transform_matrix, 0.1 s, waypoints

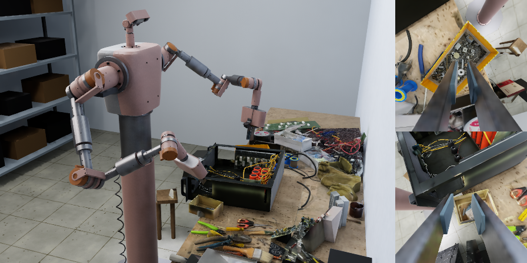R 455 -306 141, 22 56 -80, 90 -44 -6, 25. L 523 290 116, -8 -15 -99, -87 49 0, 12. Camera 941 -1678 879, -32 88 -34, 94 34 0
right matrix: 0.387 0.896 0.218 0.455 0.702 -0.440 0.559 -0.306 0.597 -0.063 -0.800 0.141; gripper: 0.025
left matrix: -0.479 -0.874 -0.079 0.523 -0.862 0.485 -0.147 0.290 0.167 -0.002 -0.986 0.116; gripper: 0.012

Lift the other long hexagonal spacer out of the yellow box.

right matrix: 0.388 0.896 0.213 0.455 0.711 -0.439 0.550 -0.306 0.586 -0.062 -0.808 0.141; gripper: 0.026
left matrix: -0.488 -0.869 -0.082 0.518 -0.855 0.495 -0.154 0.291 0.174 -0.005 -0.985 0.041; gripper: 0.011
